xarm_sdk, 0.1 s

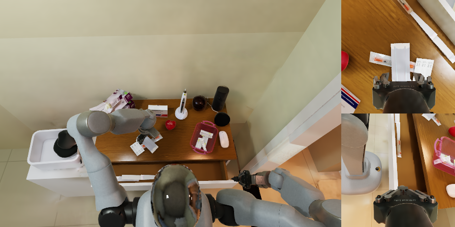R 178 -344 62, 26 46 -85, 96 -8 25, 0. L 447 142 40, 8 9 -99, -70 71 1, 70. Camera -100 25 1240, 52 -3 -85, -5 -100 1
right.set_servo_cartesian([178.1, -344.5, 61.6, 163.4, -27.8, 93.1])
right.set_gripper_position(0)
left.set_servo_cartesian([447.4, 142.2, 39.7, 179.7, 6.7, -135.6])
left.set_gripper_position(586)

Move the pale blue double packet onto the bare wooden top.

right.set_servo_cartesian([178.1, -344.5, 61.6, 163.4, -27.8, 93.2])
right.set_gripper_position(3)
left.set_servo_cartesian([448.3, 142.4, 28.1, 179.7, 6.6, -135.5])
left.set_gripper_position(536)
